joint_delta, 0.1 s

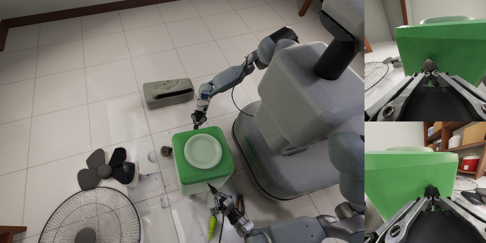R joints -90 59 30 87 30 29 -58, 325 -160 279, 55 83 -5, 83 -55 0, 0. L joints 77 -55 -22 -82 -31 -26 66, 347 119 280, 35 -94 -5, -94 -35 0, 0. Camera 523 267 1218, -14 -48 -87, -96 29 0

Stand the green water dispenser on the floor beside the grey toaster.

R501505486521499503489500 L500491514477503501511500
